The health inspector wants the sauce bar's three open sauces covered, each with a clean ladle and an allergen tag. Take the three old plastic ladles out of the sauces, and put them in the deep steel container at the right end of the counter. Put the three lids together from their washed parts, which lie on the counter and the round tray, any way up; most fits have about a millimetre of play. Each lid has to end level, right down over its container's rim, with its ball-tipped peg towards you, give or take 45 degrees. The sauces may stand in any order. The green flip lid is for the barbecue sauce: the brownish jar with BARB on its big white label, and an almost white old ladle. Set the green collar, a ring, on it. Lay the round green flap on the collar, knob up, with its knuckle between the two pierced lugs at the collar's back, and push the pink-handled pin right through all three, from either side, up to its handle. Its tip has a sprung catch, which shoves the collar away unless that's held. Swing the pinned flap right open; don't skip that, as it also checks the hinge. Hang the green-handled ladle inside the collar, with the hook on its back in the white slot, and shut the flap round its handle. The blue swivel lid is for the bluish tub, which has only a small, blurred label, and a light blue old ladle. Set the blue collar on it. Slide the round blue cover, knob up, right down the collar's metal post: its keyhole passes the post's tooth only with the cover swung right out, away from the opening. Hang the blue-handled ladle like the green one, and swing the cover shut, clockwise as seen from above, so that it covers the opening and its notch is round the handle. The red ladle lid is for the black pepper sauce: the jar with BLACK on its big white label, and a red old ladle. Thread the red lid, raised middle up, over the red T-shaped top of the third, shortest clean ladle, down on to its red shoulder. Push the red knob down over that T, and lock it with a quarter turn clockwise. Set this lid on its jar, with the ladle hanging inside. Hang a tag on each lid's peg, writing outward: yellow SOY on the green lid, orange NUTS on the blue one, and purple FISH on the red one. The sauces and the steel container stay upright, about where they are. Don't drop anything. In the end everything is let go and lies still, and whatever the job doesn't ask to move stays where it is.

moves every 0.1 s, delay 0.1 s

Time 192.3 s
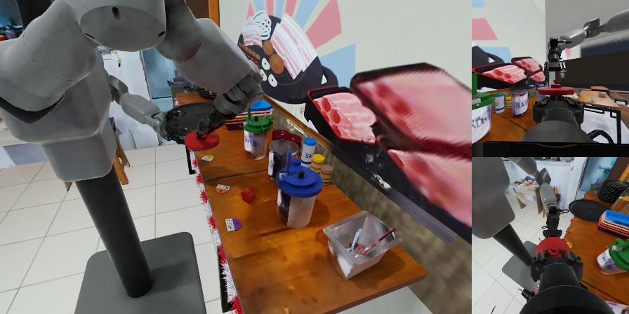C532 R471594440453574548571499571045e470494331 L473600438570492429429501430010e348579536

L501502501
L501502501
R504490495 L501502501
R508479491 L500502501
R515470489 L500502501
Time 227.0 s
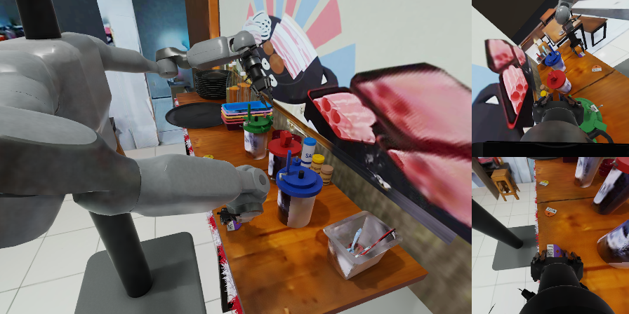C532 R500645384489587548598502519047e449531294 L537581477536570438414550508022e425549529

R504463505501500495490
R507457508500500492490
R509465516499500485490
R514475523498499478490
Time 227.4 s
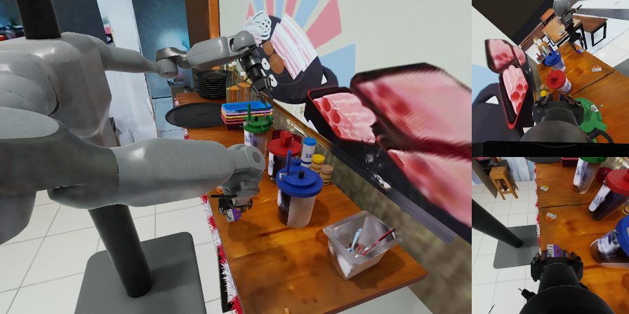C532 R502631386499589545598491518047e443529290 L537581477536570438414550508022e425549529

R509482529500497475490
R510484531502497473490
R507488529504497473490
R504491529505496474490
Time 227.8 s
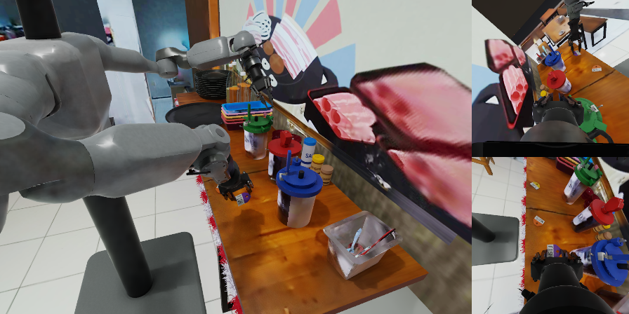C532 R510624397533582547586453520047e439530288 L537581477536570438414550508022e425549529

R503493527505495475490
R504493527505495474490
R503494528506495475490
R501496529506495476490
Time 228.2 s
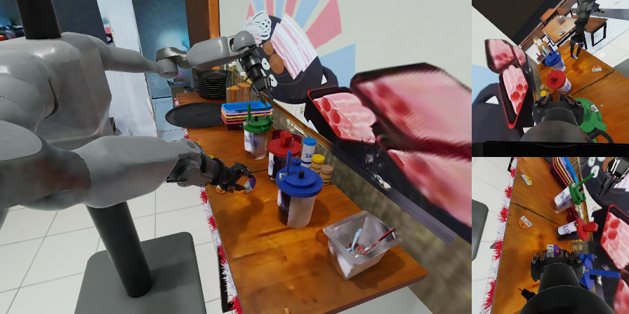C532 R515619408560558555559421519047e442532290 L537581477536570438414550508022e425549529

R503497528507495476490
R503499528507494476490
R504500526508494477490
R504500528510493478490
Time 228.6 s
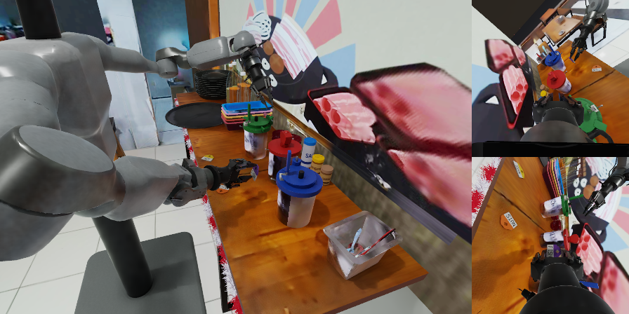C532 R518614417572529563528405513047e451538297 L537581477536570438414550508022e425549529

R507501524510494481490
R509501522509494485490
R512501516505496492490
R515502510501499497490
